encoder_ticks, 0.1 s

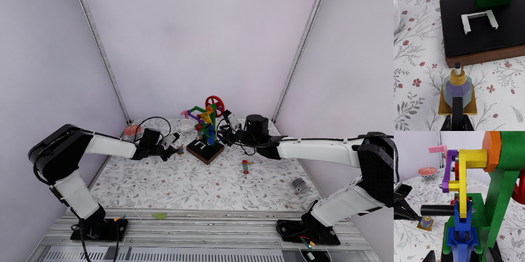R joints 42 86 50 21 -9 -2, 346 -86 239, 65 71 -25, 74 -67 1, 46. L joints -30 99 46 11 11 17, 360 149 83, 54 -55 -63, -76 -64 -10, 10. Camera -176 4 666, 77 2 -64, 1 -100 -2
2520,3027,2618,2282,1949,2021,46,1704,3170,2573,2171,2176,2240,10

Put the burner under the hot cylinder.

2520,3027,2618,2282,1949,2021,47,1644,3243,2531,2479,2128,2115,0
